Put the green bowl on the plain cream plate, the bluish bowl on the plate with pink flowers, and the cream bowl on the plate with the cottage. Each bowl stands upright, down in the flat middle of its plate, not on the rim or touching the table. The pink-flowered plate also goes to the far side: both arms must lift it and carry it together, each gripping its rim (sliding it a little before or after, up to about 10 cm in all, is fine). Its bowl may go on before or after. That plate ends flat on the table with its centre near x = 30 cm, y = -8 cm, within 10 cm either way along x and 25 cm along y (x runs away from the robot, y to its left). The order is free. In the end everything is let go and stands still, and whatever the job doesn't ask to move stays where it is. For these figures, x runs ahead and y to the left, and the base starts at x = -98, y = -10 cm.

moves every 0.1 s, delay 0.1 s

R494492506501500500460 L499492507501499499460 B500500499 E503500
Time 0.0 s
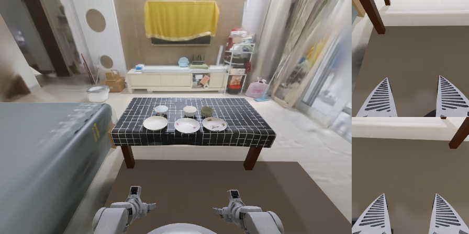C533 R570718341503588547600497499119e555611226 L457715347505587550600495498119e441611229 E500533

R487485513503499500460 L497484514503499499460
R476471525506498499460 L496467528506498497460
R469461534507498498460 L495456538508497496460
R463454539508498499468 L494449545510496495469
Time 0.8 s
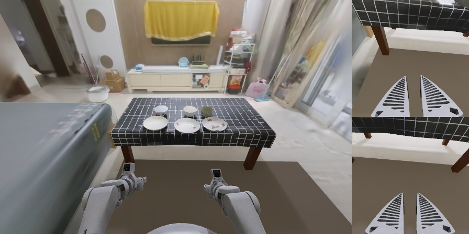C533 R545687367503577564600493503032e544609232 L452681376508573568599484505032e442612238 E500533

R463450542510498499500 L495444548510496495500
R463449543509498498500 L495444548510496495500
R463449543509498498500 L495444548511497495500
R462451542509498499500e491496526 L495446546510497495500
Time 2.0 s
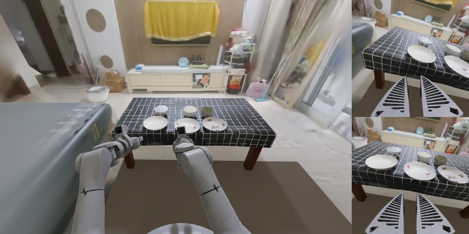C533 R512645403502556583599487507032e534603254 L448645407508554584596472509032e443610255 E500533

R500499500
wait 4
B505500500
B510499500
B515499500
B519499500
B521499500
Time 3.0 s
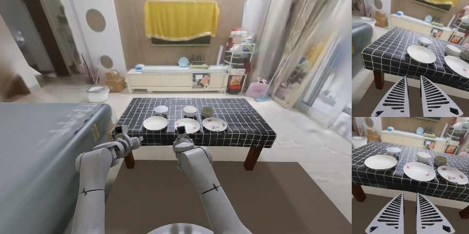C533 R509644405503556583599486505032e529602256 L444644410509554584596472508032e437609258 E500533

B521498500
B521498500
B521498500
B521498500
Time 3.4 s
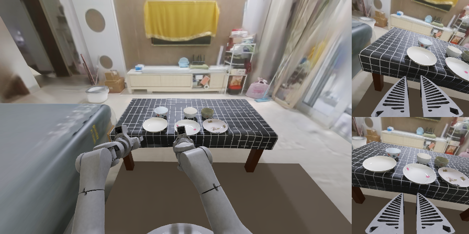C533 R508644407501556583599486508032e532602258 L444644410508554584595472510032e440609258 E500533

B522497500
B522497500
B522497500
B522497500
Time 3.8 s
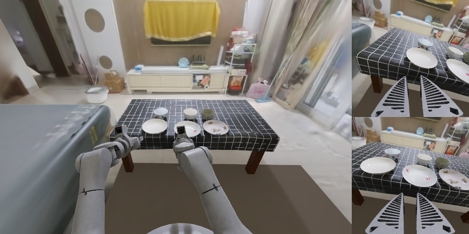C533 R513641409501556583599486508032e538599260 L449641412507554584595472510032e446606260 E500533

B522497500
B522497500
B522497500
B521497500
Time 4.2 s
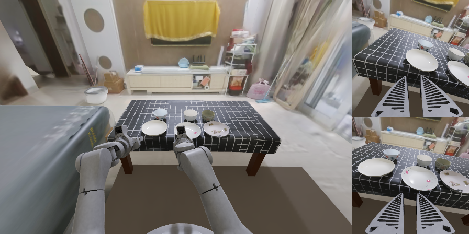C533 R510643404502556583599486507032e533601255 L446643408508554584595472509032e442608256 E500533

B521497500
B521497500
B521497500
B522497500
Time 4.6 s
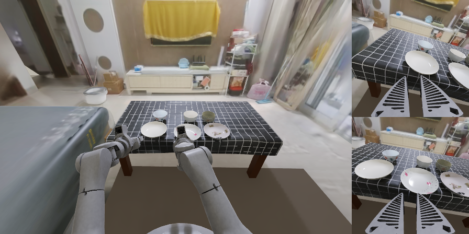C532 R508639409502556583599486507032e530597260 L443639413508554584595472509032e439604261 E500533

B522497500
B522497500
B522497500
B522497500
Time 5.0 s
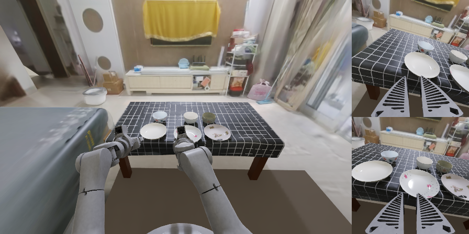C533 R510643407502556583599486507032e533601258 L446643410508554584595472509032e441608258 E500533

B522497500
B522497500
B521497500
B521497500
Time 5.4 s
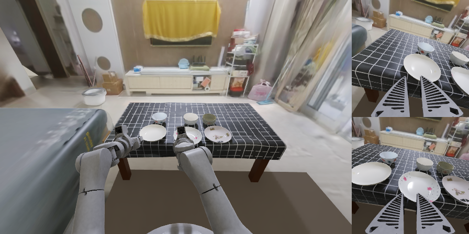C533 R507643408502556583599486507032e531601259 L443643412508554584595472509032e439608260 E500533

B521497500
B521497500
B522497500
B522496500
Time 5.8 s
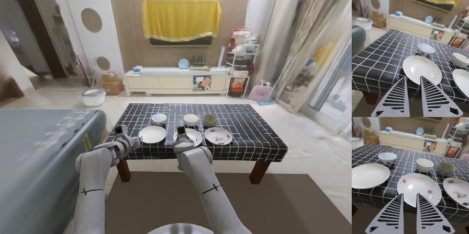C533 R509641408502556583599486507032e533599259 L445641411508554584595472509032e441606259 E500533

B522496500
B522496500
B522497500
B522497500
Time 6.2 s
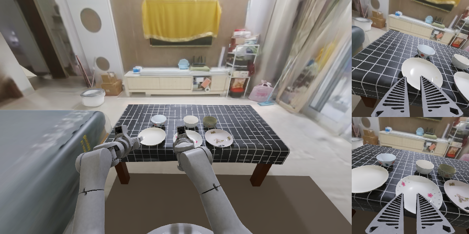C533 R507643406503556583599486506032e528601257 L443643410509554584596472508032e437608258 E500533

B522497500
B521497500
B521497500
B521497500
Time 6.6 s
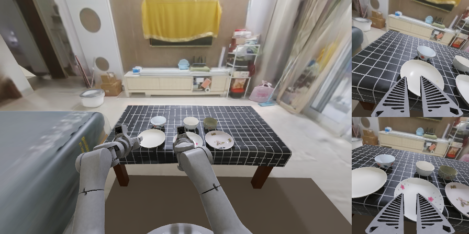C533 R510644409502556583599486507032e532602260 L445644413508554584595472509033e440609261 E500533

B521497500
B522497500
B522497500
B522497500
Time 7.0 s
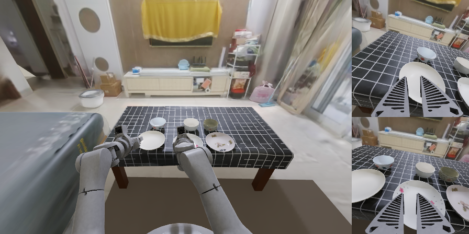C533 R511645407502556583599486507032e534603258 L446645411508554584595472509033e443610259 E500533

B522497500
B522497500
B522497500
B522497500
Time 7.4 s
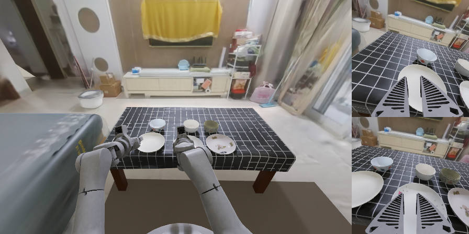C532 R509639409501556583599486508032e534597260 L445639411507554584595472510033e442604259 E500533

B522497500
B521497500
B521497500
B521497500
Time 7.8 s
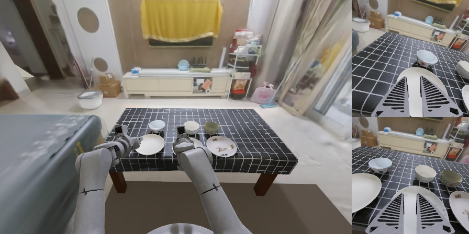C533 R511639409502556583599486508032e534597260 L447639412508554584595472510033e443604260 E500533

B521497500
B522497500
B522497500
B522497500
